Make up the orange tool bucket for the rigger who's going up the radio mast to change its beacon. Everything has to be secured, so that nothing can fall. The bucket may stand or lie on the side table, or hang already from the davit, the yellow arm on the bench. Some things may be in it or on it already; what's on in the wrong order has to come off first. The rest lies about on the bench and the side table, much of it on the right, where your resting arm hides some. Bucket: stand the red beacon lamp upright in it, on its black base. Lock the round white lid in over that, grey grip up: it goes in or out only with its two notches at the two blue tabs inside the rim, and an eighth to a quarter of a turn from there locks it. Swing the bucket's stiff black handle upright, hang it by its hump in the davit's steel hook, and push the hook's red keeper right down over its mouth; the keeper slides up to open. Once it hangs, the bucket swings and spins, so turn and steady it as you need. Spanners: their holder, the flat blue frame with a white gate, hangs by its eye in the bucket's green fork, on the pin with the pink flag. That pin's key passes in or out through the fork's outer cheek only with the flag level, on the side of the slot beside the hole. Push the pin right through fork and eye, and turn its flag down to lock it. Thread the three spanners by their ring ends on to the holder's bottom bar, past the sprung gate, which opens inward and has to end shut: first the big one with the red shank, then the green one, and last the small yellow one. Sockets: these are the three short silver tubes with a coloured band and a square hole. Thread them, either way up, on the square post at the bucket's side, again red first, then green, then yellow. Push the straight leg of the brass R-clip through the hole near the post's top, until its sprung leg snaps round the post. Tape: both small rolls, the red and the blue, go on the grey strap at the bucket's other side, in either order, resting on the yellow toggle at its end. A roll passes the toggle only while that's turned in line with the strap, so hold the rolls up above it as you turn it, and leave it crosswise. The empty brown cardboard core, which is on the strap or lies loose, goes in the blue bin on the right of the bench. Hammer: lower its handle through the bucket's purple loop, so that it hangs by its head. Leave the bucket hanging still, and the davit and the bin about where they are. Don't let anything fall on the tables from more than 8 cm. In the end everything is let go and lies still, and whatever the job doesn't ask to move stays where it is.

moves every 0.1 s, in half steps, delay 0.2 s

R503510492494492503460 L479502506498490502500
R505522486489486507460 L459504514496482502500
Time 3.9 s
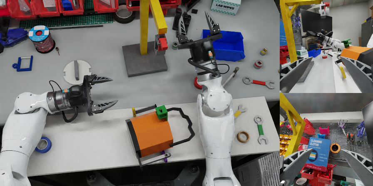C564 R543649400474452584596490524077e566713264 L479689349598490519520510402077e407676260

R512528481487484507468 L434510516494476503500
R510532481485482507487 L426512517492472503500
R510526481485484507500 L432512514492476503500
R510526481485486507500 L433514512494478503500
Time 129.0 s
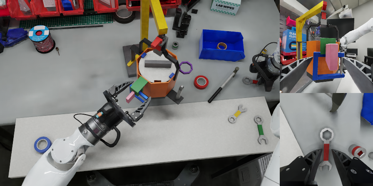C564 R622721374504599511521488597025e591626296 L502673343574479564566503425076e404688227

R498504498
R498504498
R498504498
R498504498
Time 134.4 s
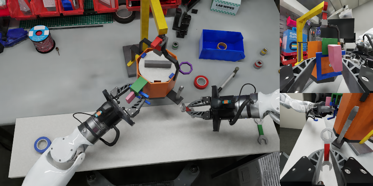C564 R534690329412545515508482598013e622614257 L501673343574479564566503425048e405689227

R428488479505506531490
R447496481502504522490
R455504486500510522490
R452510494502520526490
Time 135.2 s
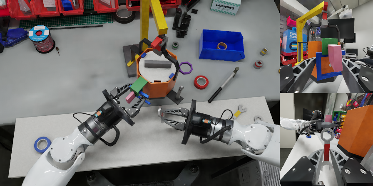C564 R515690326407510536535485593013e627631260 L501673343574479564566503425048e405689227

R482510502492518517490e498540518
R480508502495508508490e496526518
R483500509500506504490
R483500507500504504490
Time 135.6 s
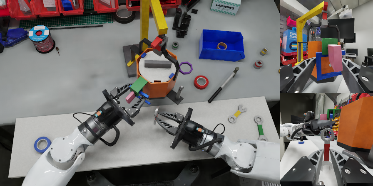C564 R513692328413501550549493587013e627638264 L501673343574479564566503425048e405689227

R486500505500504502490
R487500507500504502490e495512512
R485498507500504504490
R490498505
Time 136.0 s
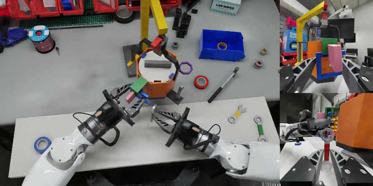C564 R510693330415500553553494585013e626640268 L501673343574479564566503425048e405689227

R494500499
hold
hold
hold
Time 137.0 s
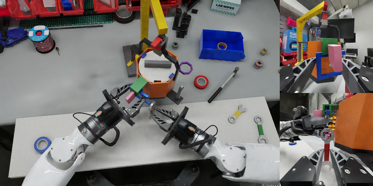C564 R509692334421502562561491578013e623641272 L501673343574479564566503425048e405689227

R460506521500514500490
R469506507
R475504508
R478504516498502500490
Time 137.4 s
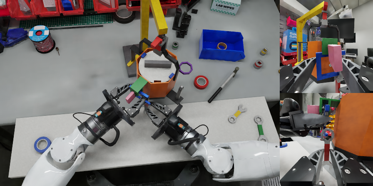C564 R502692337426501567567490574013e617641280 L501673343574479564566503425048e405689227

R478500516
R481500510
R487502511502502500490
R487504509
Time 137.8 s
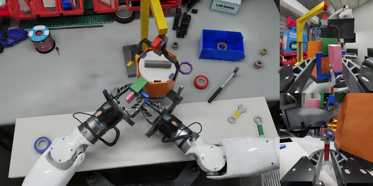C564 R499692340427502568567491573013e614642284 L501673343574479564566503425048e405689227

R487504507
R489502509e495508506
R489502509e495508506
R493502505
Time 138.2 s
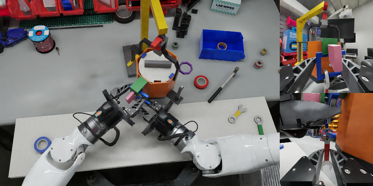C564 R496693342427501568568491573013e611643286 L501673343574479564566503425048e405689227

hold
hold
hold
R500502500498500500521
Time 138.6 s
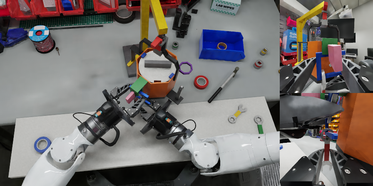C564 R496693342427501568568491573013e611644287 L501673343574479564566503425048e405689227

R500502500498500500521
R500500500500500500516
hold
hold
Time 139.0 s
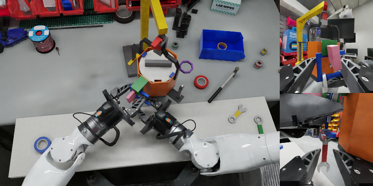C564 R496693342427502568568491573033e611644287 L501673343574479564566503425048e405689227

hold
hold
R518498484
R535498467
R548502454498490500500
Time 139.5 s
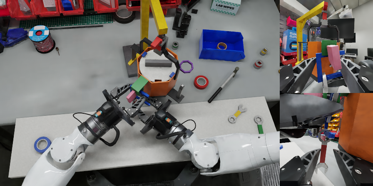C564 R498692340427501568568491573033e615643282 L501673343574479564566503425048e405689227

R551502448498482500500
R554500457500482498500
R555518471490486495500
R560534485480488494500e549510406
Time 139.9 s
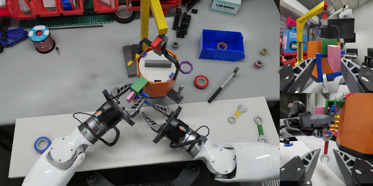C564 R507694330419503558558492581033e625643269 L501673343574479564566503425048e405689227

R547530496484492495500e535516427
R544530520483500492500
R543538530475502488500
R534524527483502490500
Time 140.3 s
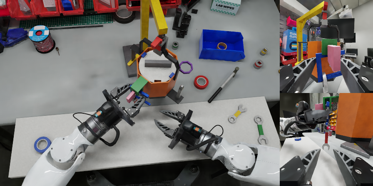C564 R516701330416514553553500585033e631644257 L501673343574479564566503425048e405689227

R535516531481502490500
R547522538471502485500
R535506531483502490500
R536496529485504491500
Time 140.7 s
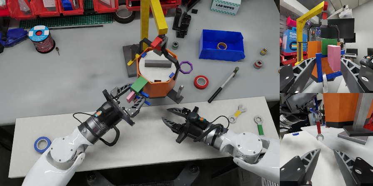C564 R524708336419533549555511583033e632644252 L501673343574479564566503425048e405689227

R550506529473504486500
R563496534471506483500
R568492530472508481500
R568486522473510484500
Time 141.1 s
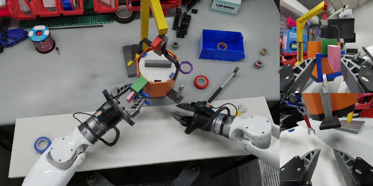C564 R534710340425550544559520578033e633644249 L501673343574479564566503425048e405689227

R571486516473510484500
R541488512485506491500
R543488508487508489500e500508496
R561496495477512484500e503510494
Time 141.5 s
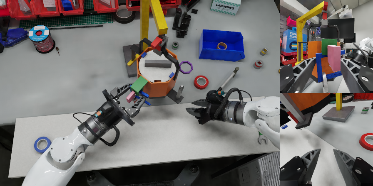C564 R548709343435567537567527569033e633644248 L501673343574479564566503425048e405689227

R544492502487510491500
R544494498487510491500
R561498489477514486500
R546492498485510489500
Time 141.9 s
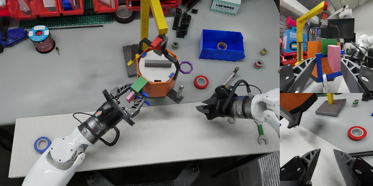C564 R557709342444576532574529561033e634644248 L501673343574479564566503425048e405689227

R545492496487512489500
R560498483481516484500
R547494490487512489500
R562496485485516485500e484408497
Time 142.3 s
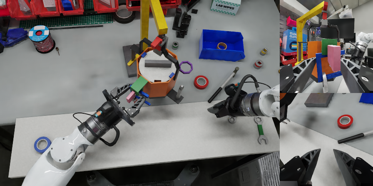C564 R567709340453584526582530550033e633639247 L501673343574479564566503425048e405689227

R574498483484520480500
R560500485487514485500
R552500483487514487500e474430502
R562500475481518484500e461412505
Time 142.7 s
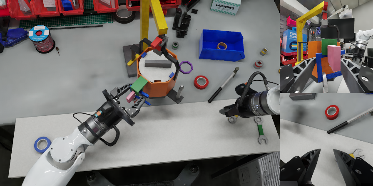C564 R580708336466592521590525536033e629623247 L501673343574479564566503425048e405689227

R558500481485514485500
R554502479487516487500
R561502471483520484500e455432508
R552500479487514485500e451432512
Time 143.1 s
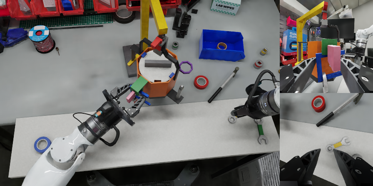C564 R590708333476596515595520524033e623612248 L501673343574479564566503425048e405689227

R554502475487514485500
R553504469485518487500
R552500475487516487500e448450519
R529502485493508491500e448456519
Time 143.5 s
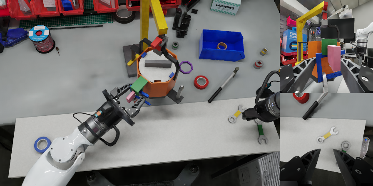C564 R601707328488599508599511511033e615602250 L501673343574479564566503425048e405689227

R529504485493508491500
R528504482493510493500
R528500484495510493500e458472518
R521500488494508495500e450470524
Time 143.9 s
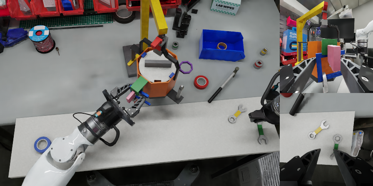C564 R607707325495600503600505503033e606595254 L501673343574479564566503425048e405689227

R521502486495506493500
R517504487494504495500
R513502489496504498500e462486521
R515500491496506498500e452482526
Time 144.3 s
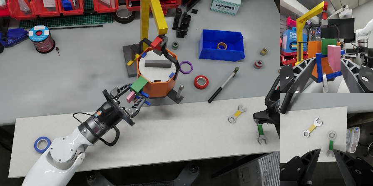C564 R611707323498600500600502500033e600591256 L501673343574479564566503425048e405689227

R521500488495506493500
R511504493
R502502496e489498507
hold
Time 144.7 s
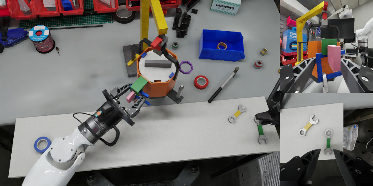C564 R613707322500600499600500497033e594589259 L501673343574479564566503425048e405689227

hold
hold
hold
R502524500
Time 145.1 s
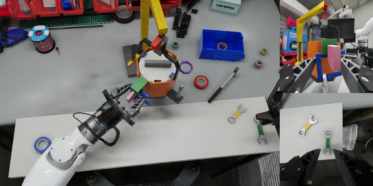C564 R613708322500600499600500497033e594590261 L501673343574479564566503425048e405689227

R504542502
R504544498498498502500
R502536500e481508534
R502524504e471502534
R508520497
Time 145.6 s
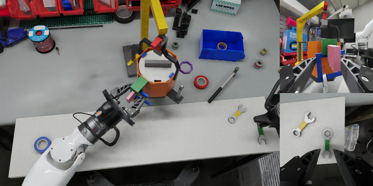C564 R613715323498600499600501498033e594591264 L501673343574479564566503425048e405689227

R504518496
R500516498
R500516498e486504517
R498516498e484504519
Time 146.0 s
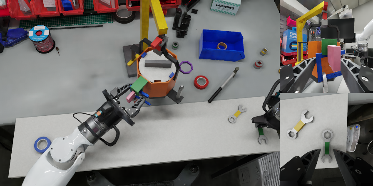C564 R614718323500600498600500498033e591592268 L501673343574479564566503425048e405689227

R502516496
R500512496
R500506498
hold
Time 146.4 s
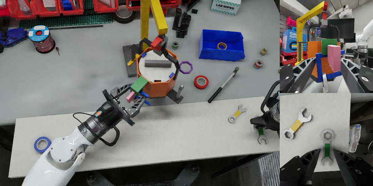C564 R614721322500600498600500498033e590593271 L501673343574479564566503425048e405689227

hold
hold
R500500500500500500466
R500500500500500500466
R500500500500500500481
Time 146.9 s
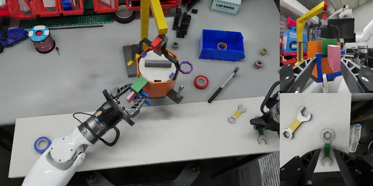C564 R614721322500600498600500498019e590593271 L501673343574479564566503425048e405689227

R500500500500500500487
R500500500500500500487
R500500500500500500487
R498476500
R496454502
R465442511507488507490
